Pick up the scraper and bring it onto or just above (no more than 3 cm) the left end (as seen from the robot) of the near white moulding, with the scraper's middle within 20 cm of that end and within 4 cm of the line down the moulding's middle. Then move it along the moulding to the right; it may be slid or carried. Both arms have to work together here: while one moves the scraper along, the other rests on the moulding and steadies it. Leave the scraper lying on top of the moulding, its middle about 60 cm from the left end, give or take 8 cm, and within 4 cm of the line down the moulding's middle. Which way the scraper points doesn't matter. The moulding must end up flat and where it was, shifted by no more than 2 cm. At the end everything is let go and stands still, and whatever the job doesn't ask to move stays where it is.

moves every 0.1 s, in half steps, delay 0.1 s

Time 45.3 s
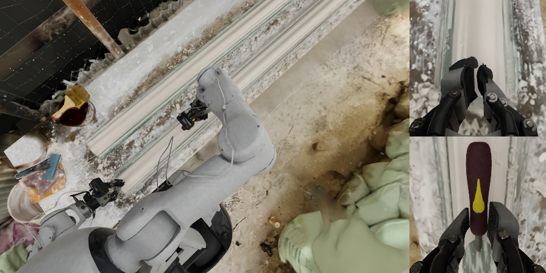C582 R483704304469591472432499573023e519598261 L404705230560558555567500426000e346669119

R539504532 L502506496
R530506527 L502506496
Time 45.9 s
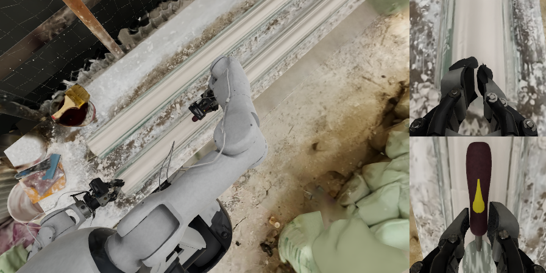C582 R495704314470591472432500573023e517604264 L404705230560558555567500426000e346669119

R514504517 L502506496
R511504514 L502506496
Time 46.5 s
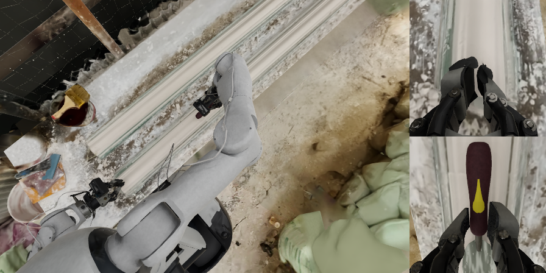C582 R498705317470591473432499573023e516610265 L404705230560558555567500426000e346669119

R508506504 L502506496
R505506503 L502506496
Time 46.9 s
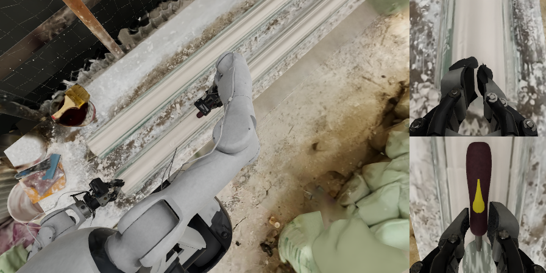C582 R499706318470591473432500573023e516612266 L404705230560558555567500426000e346669119

L502506496
L502506496
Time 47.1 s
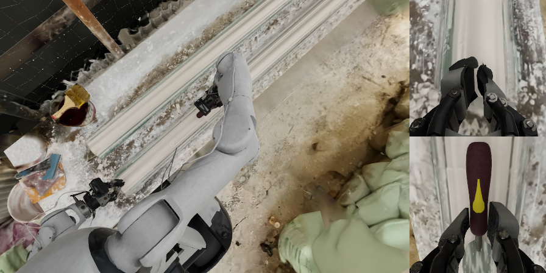C582 R499706318470591473432500573023e516612266 L404705230560558555567500426000e346669119

L502506496
L502506496
L502506496
L502506496
R500498500500502500529 L502506496
R500498500500502500529 L502506496
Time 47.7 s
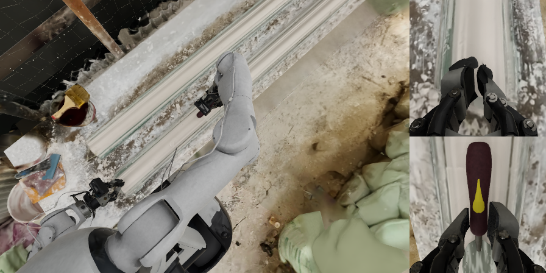C582 R499706319469591473433499574025e516612266 L404705230560558555567500426000e346669119

R504500499500500497523 L502506496
R502502499500500500506 L502506496
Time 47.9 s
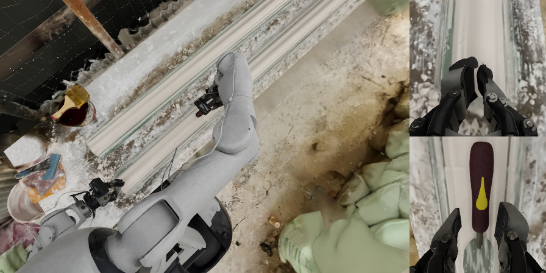C582 R499706319469592474433499574047e516611266 L404705230560558555567500426000e346669119

L502506496
L502506496
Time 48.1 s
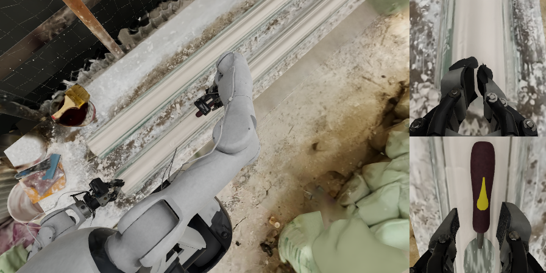C582 R499706319470592474433499574050e516611266 L404705230560558555567500426000e346669119

L502506496
R500490500 L502496496498502501514
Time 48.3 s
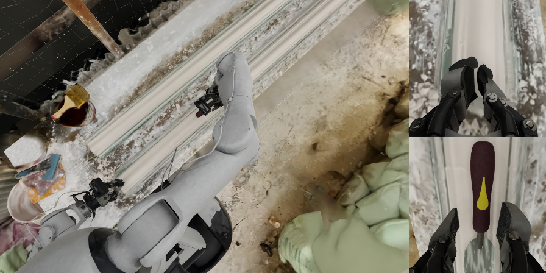C582 R499706319469591473433499574051e516611266 L404705230560558555567500426000e346669119

R500480500 L502486496498502501506
R499454498500498497522 L492456491498500501537
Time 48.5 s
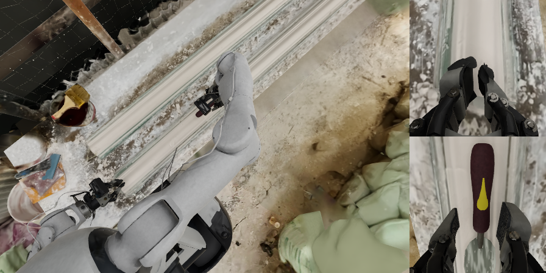C582 R499705319469591474433499575051e516610266 L404705229560559554567500426005e345669119

R496432495500498497522 L484430487500500500534
R491414489502498499525 L468418480503500500540
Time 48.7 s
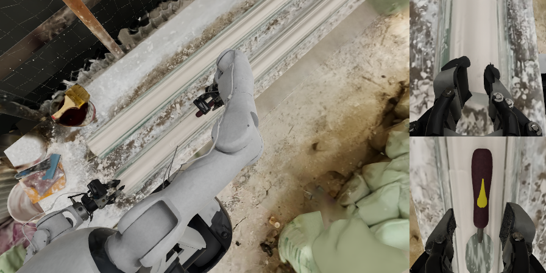C582 R498700318469591473433499574065e515604266 L404700228561560553567498425026e344669119

R485410484502500499514 L456416469503500500525
R489430486500500500508e480420491 L461436475504498502514
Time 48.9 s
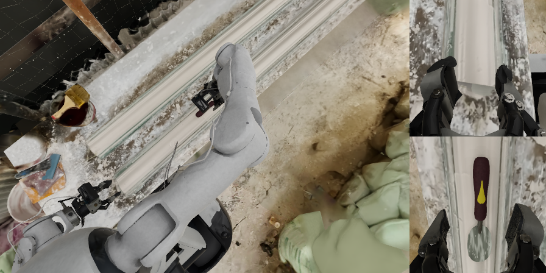C582 R497691317469591474433499574080e515595265 L400692225561559553566498425051e341666117

R491452489e477442498 L475456485
R502482490 L490480490
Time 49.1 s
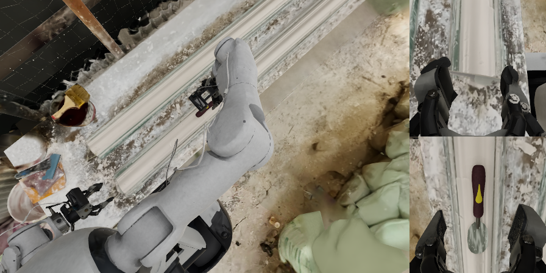C582 R495684316468591474433498575084e513588263 L397687223560559554567500426060e338664114

R500496497 L496492498
R500502500
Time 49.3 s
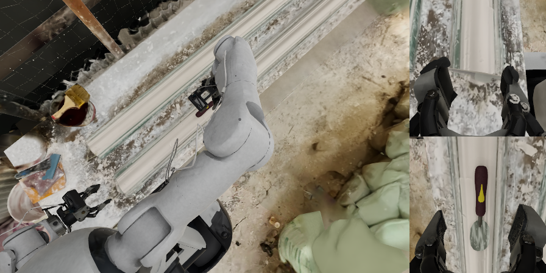C582 R496682315469591474433499574084e512585263 L396685222560559554567500426060e338663113

L500496500
L500496500
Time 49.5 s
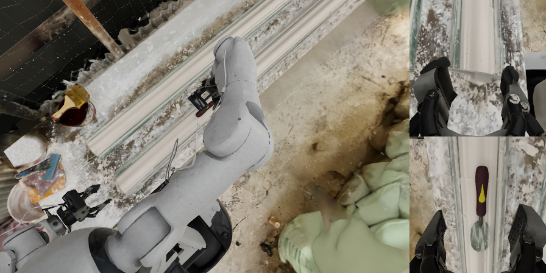C582 R496683315469591473433499574084e512585264 L396685222560559554567500426060e338663113

hold
hold
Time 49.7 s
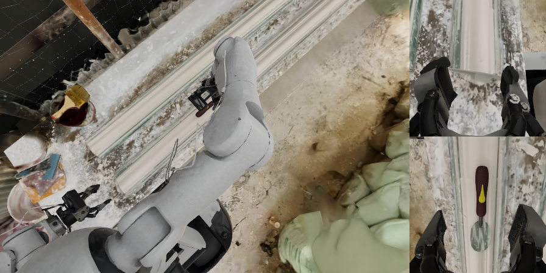C582 R496683315469591474433499574084e512585264 L396685222560559554567500426060e338663113

hold
hold
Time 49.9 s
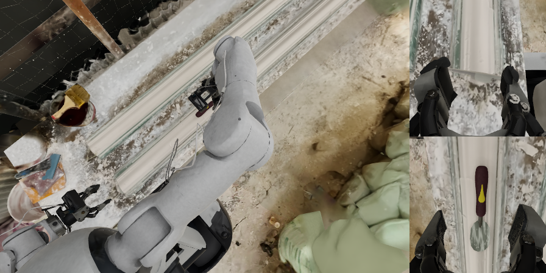C582 R496683315469591474433499574084e512585264 L396685222560559554567500426060e338663113

hold
hold
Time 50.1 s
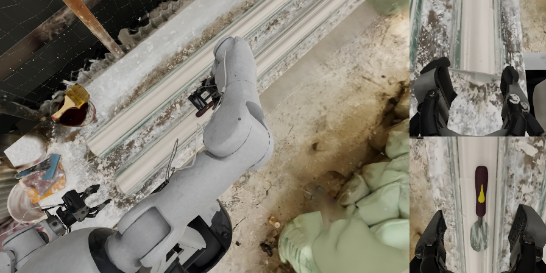C582 R496683315469591474433499574084e512585264 L396685222560559554567500426060e338663113

hold
hold
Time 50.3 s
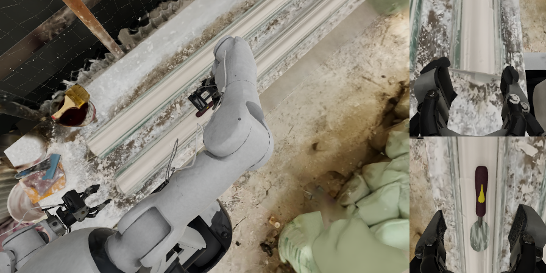C582 R496683315469591474433499574084e512585264 L396685222560559554567500426060e338663113

hold
hold
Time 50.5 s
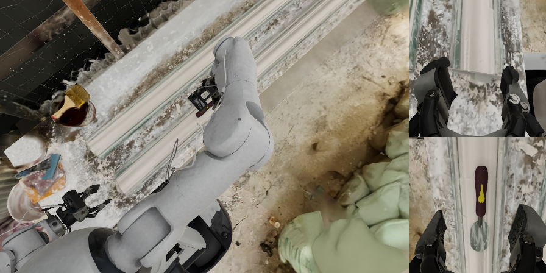C582 R496683315469591474433499574084e512585264 L396685222560559554567500426060e338663113

hold
hold
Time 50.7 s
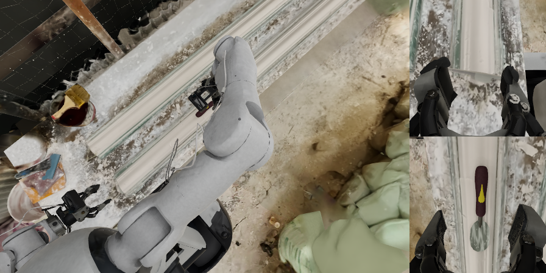C582 R496683315469591474433499574084e512585264 L396685222560559554567500426060e338663113

done
